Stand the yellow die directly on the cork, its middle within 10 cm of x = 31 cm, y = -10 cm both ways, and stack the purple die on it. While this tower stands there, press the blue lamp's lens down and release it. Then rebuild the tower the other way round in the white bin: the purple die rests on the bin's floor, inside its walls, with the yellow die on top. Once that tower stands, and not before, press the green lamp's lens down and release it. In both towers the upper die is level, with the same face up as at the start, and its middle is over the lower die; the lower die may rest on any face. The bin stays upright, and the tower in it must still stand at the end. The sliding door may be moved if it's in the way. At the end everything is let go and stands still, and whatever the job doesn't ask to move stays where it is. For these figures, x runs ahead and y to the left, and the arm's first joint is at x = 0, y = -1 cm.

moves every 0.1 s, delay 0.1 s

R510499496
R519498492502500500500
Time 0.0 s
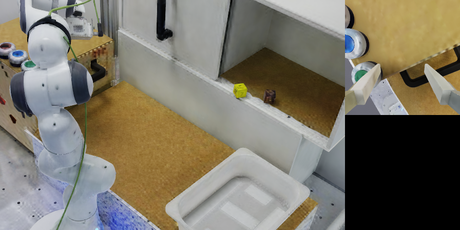C540 R409752643482598512593513534080e435701516

R532497487
R541496482504499500500
R546494477505499500500
R546494474506499500500
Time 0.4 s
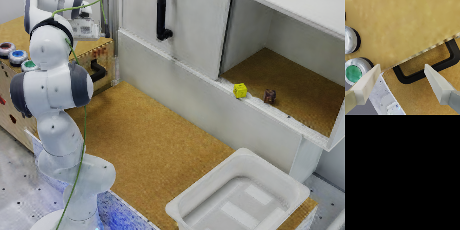C540 R419752641482597513593513534080e435701513

R545494473506499501500
R544494473506498501500
R544495473506498501500
R543495474505498501500
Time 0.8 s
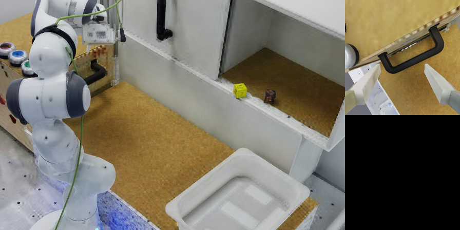C540 R433750635482597518593511535080e434702505

R543495475505499501500
R542495475505499501500
R542496475505498501500
R542496474505498501500
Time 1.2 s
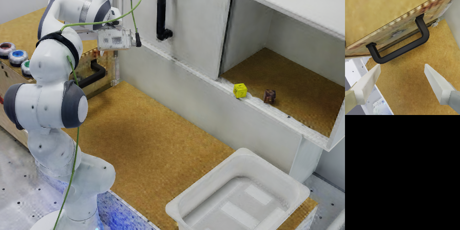C540 R445749630482596521593510535080e434703500

R543496474505498501500
R543495474505498500500
R543495474505498500500
R543495474505498500500
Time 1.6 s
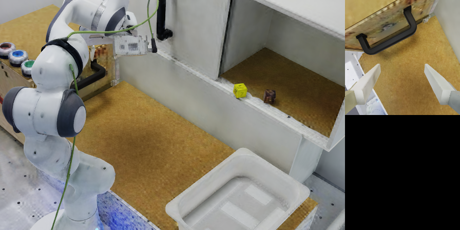C540 R459748624480595526593509536080e434705495

R544496474504498499500
R544496474504498499500
R545496475504498498500
R545496475504498498500
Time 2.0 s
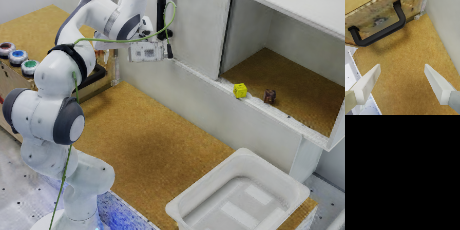C540 R470747619479593530593509537080e434706493

R545496475504498498500
R544496474503498499500
R544496474503499499500
R545496475503499499500
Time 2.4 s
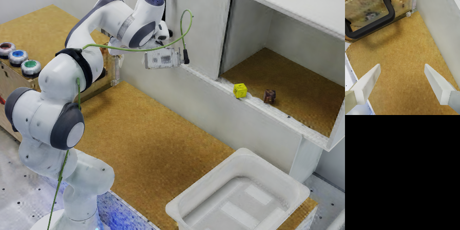C540 R485746613479592534593507537080e435706491

R545494476503498498500
R545493476503498498500
R546492477503498498500
R547492478503498499500
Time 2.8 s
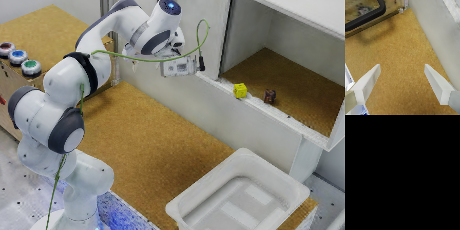C540 R496745607479590538593505537080e436706491

R548492479503498499500
R549493480502498499500
R549493481502498499500
R549493481502498499500
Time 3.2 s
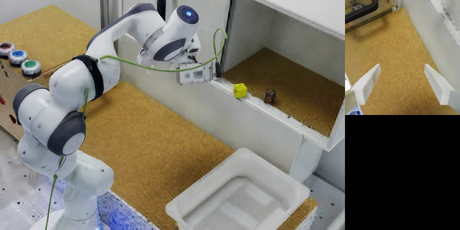C540 R509744601479588543593504537080e438706491

R549493481502498499500
R549493481502498499500
R549493482502497499500
R549493484502497500500
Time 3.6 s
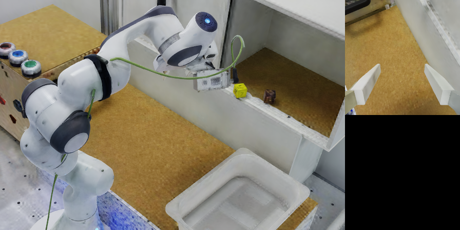C540 R522743595480587546593502537080e441704494

R550493487502498500500
R550493490503498500500
R550494495503498501500
R550494497503497501500
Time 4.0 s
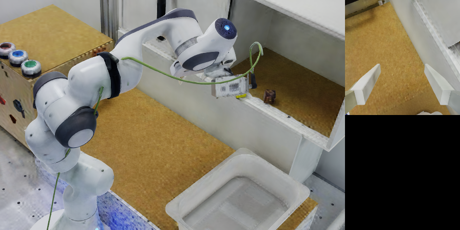C540 R536743590480586548593501537080e447703499

R551495501502497501500
R553496504502497500500
R553497509
R553498511
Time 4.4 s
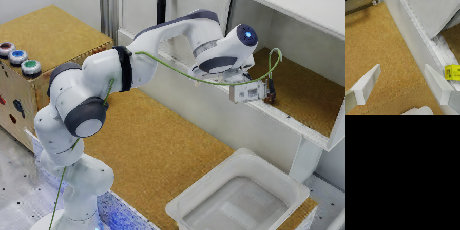C540 R549743588479584550593500537080e454701508

R552499514
R550500515
R540499513
R536500512
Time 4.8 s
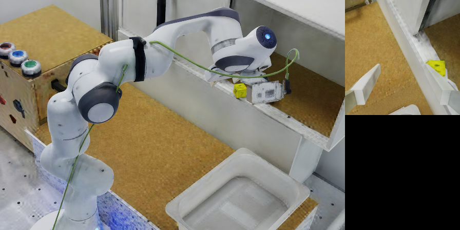C540 R563744591479583551593500538080e464702522

R532499510
R529498507
R526497505
R521497504
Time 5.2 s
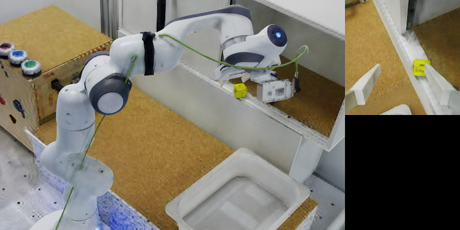C540 R570745594479584550592501538080e469704531

R517497504
R515498504
R513499503
R513499503
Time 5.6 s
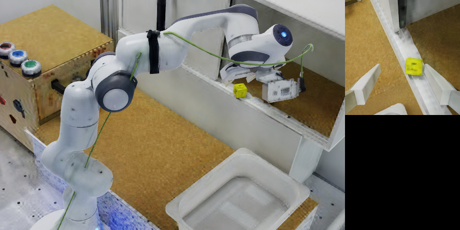C540 R574746595479584549592501538080e473706535

R513500503
R511499503
R509498502
R506496502
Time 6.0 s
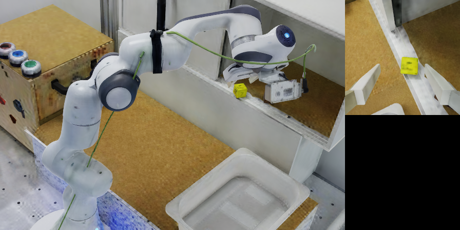C540 R576747596479585549592501538080e475707537

R505495501
R504494501
R503494500
R503496500
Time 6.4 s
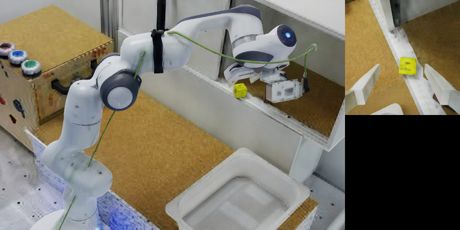C540 R577747596479584549592501539080e476708538

R503498500
hold
hold
hold
